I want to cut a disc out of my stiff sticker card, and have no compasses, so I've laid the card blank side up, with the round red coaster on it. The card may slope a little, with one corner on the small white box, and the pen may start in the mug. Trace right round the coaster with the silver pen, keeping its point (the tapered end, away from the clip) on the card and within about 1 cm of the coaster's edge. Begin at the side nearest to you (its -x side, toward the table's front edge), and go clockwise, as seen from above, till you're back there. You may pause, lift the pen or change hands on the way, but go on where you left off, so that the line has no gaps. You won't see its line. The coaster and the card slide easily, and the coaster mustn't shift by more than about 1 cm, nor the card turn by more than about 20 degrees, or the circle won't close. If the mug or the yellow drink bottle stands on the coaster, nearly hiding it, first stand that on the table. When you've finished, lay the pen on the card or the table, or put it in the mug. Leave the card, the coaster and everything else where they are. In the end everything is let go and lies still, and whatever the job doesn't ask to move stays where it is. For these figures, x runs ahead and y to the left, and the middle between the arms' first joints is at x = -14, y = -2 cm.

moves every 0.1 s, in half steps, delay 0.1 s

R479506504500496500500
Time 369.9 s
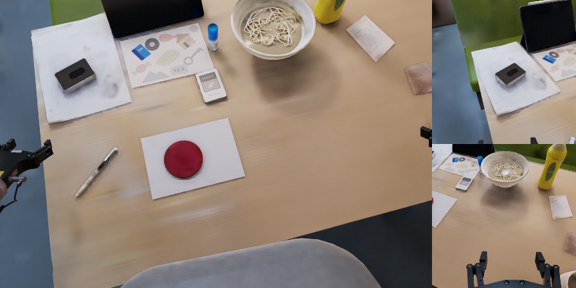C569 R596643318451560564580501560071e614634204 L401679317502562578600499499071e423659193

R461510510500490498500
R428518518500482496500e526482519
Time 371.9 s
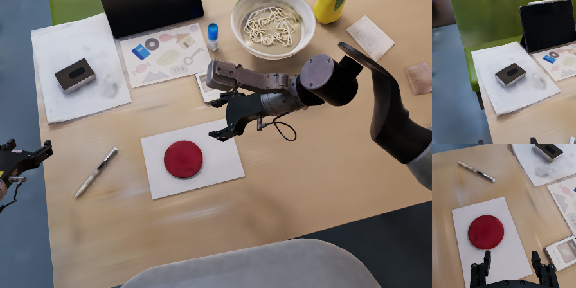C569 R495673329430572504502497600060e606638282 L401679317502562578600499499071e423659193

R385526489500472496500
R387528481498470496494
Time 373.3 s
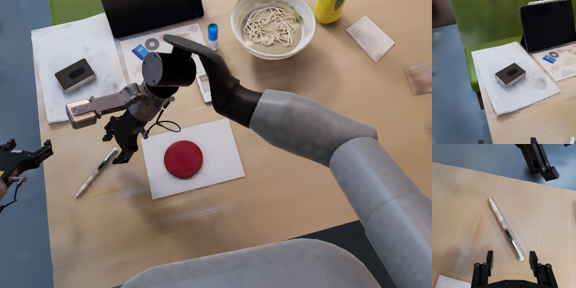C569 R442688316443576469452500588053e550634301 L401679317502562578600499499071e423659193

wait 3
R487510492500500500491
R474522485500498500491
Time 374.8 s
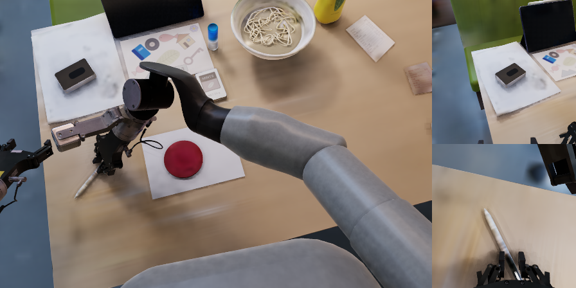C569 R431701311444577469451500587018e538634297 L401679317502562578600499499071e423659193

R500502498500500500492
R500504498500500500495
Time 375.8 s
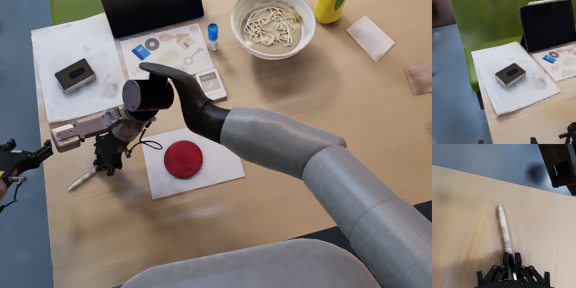C569 R431701311444576469451499587009e538634296 L401679317502562578600499499071e423659193

hold
R513494489
R526486481
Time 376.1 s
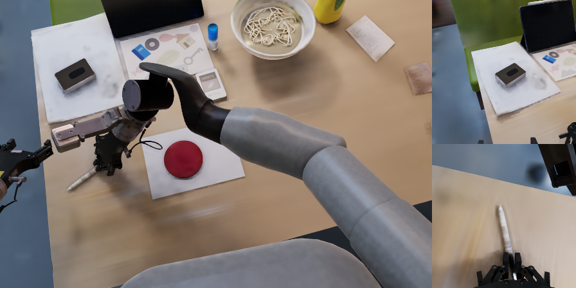C569 R431701310444577469451500587009e539635297 L401679317502562578600499499071e423659193

R535488472
R540494464
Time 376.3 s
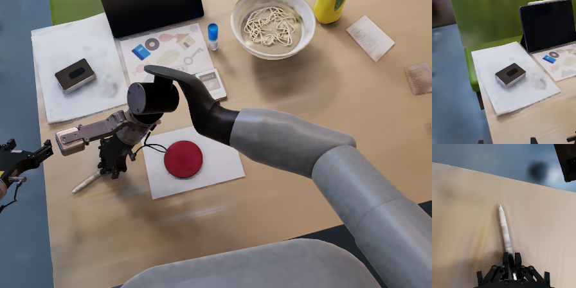C569 R435700308444577469451500587009e544637297 L401679317502562578600499499071e423659193

R532504469
R521510478
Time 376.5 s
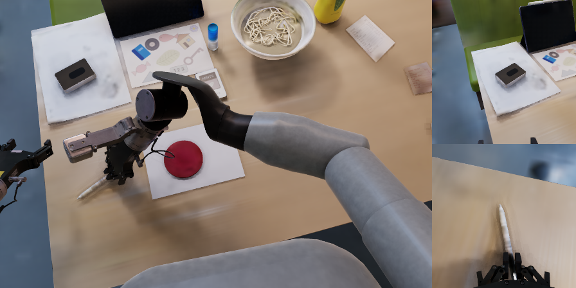C569 R439700305444577469451500587009e550639298 L401679317502562578600499499071e423659193

R509504489500498500514
R502498496500498500511
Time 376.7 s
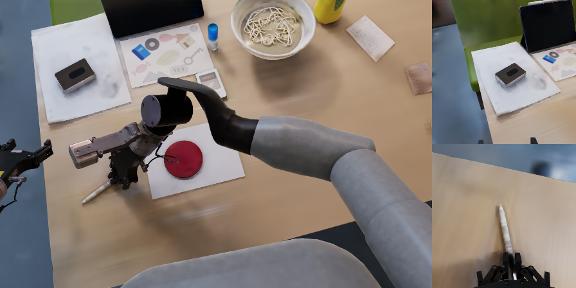C569 R440701303444577469451500587010e552640297 L401679317502562578600499499071e423659193

R500496498500494500508
R500496502500488500500
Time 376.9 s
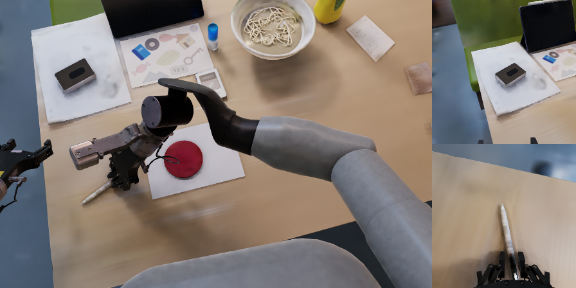C569 R441701302444577468450500587019e552640297 L401679317502562578600499499071e423659193

R500496502500480500500
R498496502502474500500
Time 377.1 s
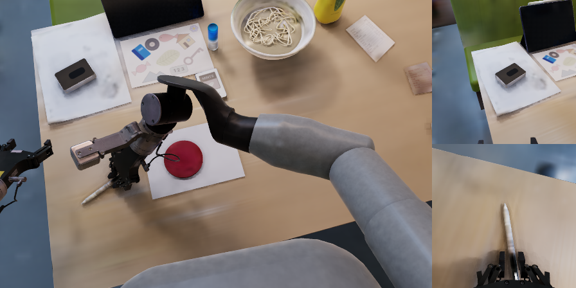C569 R441701302446576464445501584019e550639298 L401679317502562578600499499071e423659193

R498496502502480500500
R498496504502486500500
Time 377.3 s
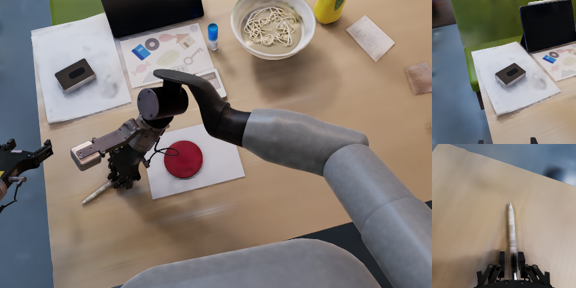C569 R441701302449576460438500579019e547637299 L401679317502562578600499499071e423659193

R498496504502492500500e487478511
R498496504e493482509
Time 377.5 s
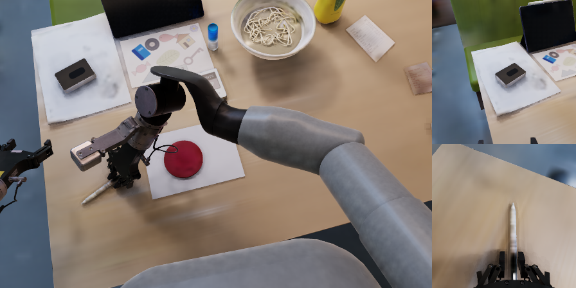C569 R441701302451576458435500576019e546635299 L401679317502562578600499499071e423659193

R497496506
R498496504
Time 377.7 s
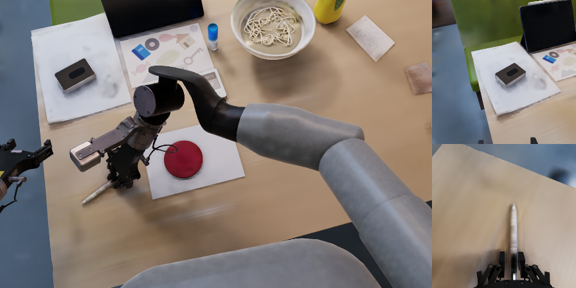C569 R441701302451576458435500576019e545634300 L401679317502562578600499499071e423659193

R498496504
R498496502
R498496502
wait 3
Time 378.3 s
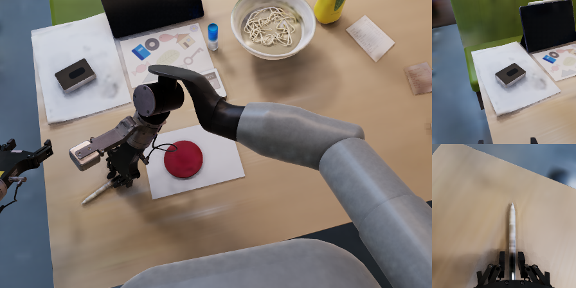C569 R441701302451577458435500576019e545634300 L401679317502562578600499499071e423659193

hold
R498500500500502500491
R496502502500504500491
R498504502498502500492
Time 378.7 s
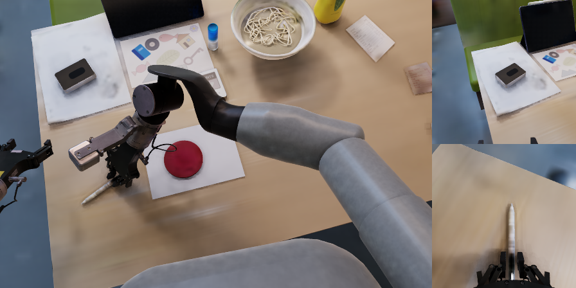C569 R441701303451577459435499576012e545634300 L401679317502562578600499499071e423659193

R500504500
R500502496498500500490
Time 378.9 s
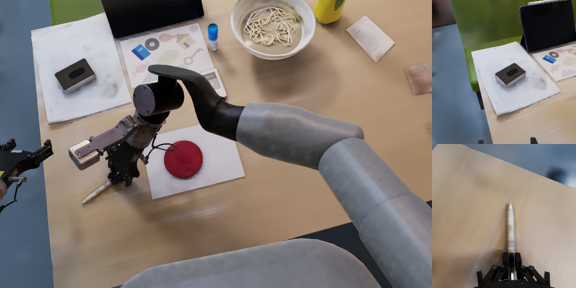C569 R441701303451577459435499576009e545634300 L401679317502562578600499499071e423659193

R500502496500500500491
R500502496500500500492
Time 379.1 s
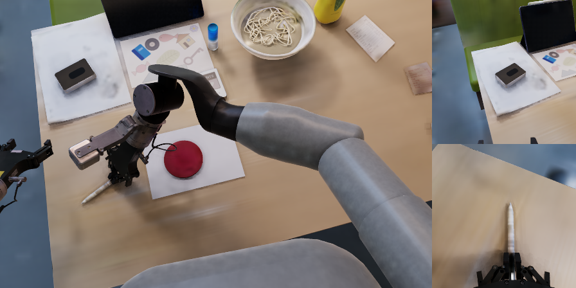C569 R441701303451577459435500576008e545634300 L401679317502562578600499499071e423659193

R500502500500502500492
R502502502500502500492
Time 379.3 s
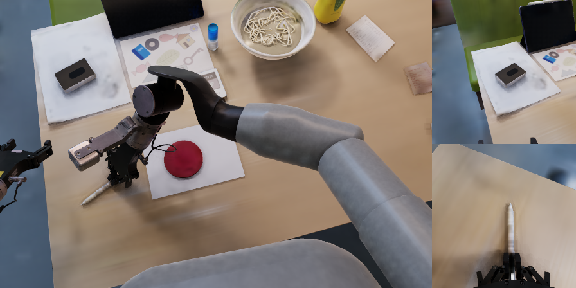C569 R441701302451577459435500576008e545634300 L401679317502562578600499499071e423659193

Re499492506
Re499492506
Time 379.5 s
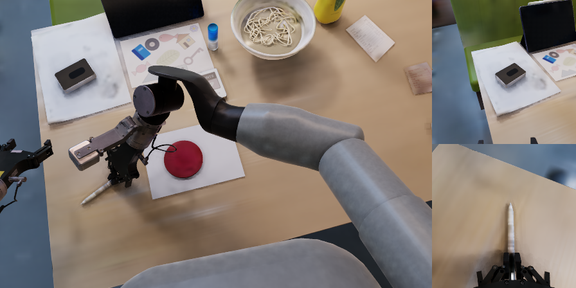C569 R440701302450576458436500577008e545633300 L401679317502562578600499499071e423659193

hold
hold
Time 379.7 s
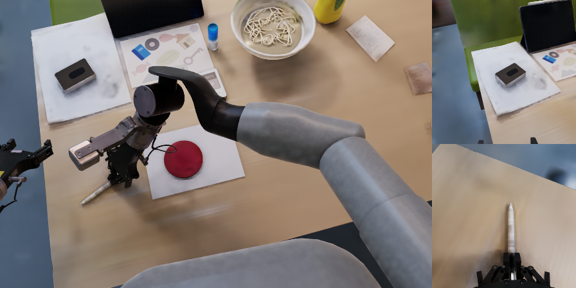C569 R441701302450576459436499577008e545633300 L401679317502562578600499499071e423659193

hold
hold
